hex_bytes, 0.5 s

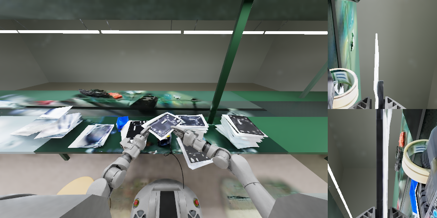R 64 468 525, -74 -1 67, 0 100 1, 11. L -104 467 523, 37 -1 93, 0 -100 -1, 11. Base. Camera 672, 0 50 87, 100 0 0

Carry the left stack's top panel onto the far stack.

85A7F572F7FC82B7F1FFF72B8128238017B47FFA2C800800800
